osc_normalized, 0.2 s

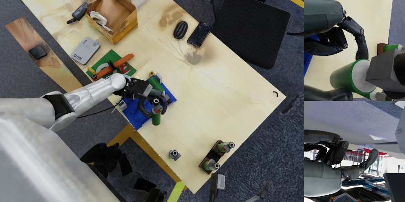R 323 -330 174, 55 -15 -82, 81 -14 57, 97, tips 24 51 126, -1 198 134, -23 94 76, -48 99 82, -69 120 74. L 329 66 167, -54 -84 -5, -84 54 7, 33, tips 20 -63 79, 9 -139 139, -18 -102 65, -33 -120 76, -54 -128 64. Camera 180 -41 901, 23 20 -95, 66 -75 0

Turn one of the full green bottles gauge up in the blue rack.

[0.000, 0.000, 0.000, 0.000, 0.000, 0.000, -0.72, 0.000, 0.017, 0.007, 0.004, -0.039, 0.018, 0.000, 0.000, 0.000, 0.000, 0.000, 0.000, 0.000, 0.000, 0.000, 0.031, -0.013, 0.013, 0.020, -0.011, 0.050, 1.00, 0.000, 0.000, 0.000, 0.000, 0.000, 0.000, 0.000, 0.000, 0.000, 0.000, 0.000, 0.000, 0.000, 0.000, 0.000]
